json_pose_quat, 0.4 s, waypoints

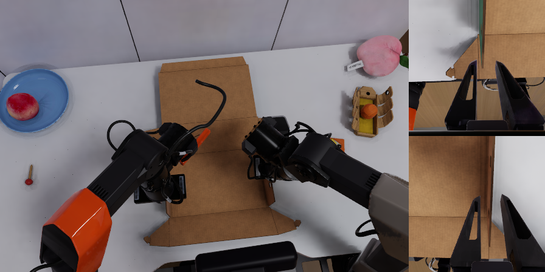R 257 -127 110, 25 2 -97, -3 -100 -3, 20. L 205 123 111, -15 -3 -99, -1 -100 3, 19. Camera 74 50 870, 34 -4 -94, -11 -99 0
{"right": {"position": [0.257, -0.127, 0.110], "rotation": [0.014, -0.992, 0.015, -0.128], "gripper": 0.020}, "left": {"position": [0.205, 0.123, 0.111], "rotation": [0.016, 0.997, -0.008, -0.073], "gripper": 0.019}}

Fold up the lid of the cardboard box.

{"right": {"position": [0.270, -0.072, 0.088], "rotation": [0.045, -0.977, -0.128, -0.162], "gripper": 0.026}, "left": {"position": [0.262, 0.128, 0.136], "rotation": [0.164, 0.978, -0.126, -0.041], "gripper": 0.015}}
